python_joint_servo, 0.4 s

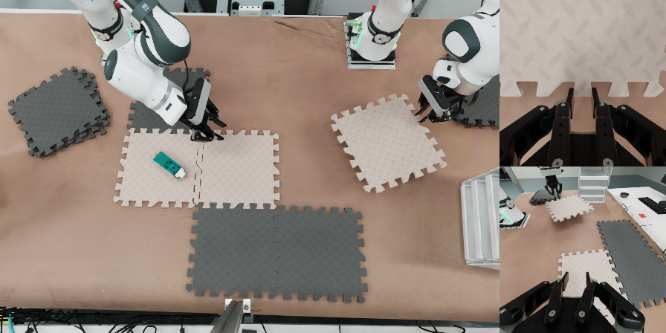R joints -2 17 44 -125 53 162 -91, 477 -59 212, 10 64 -76, 99 -16 0, 42. L joints 9 -10 8 -161 -14 152 99, 366 618 119, 7 -12 -99, -93 -37 -2, 25. Camera 872 45 1041, -32 -2 -95, -2 100 -1
right.servo_j([-0.030, 0.292, 0.772, -2.178, 0.919, 2.829, -1.584])
right.gripper.move(0.042)
left.servo_j([0.165, -0.174, 0.143, -2.814, -0.251, 2.657, 1.719])
left.gripper.move(0.025)

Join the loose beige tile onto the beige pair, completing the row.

left.servo_j([0.056, -0.060, 0.047, -2.705, -0.278, 2.650, 1.641])
left.gripper.move(0.000)
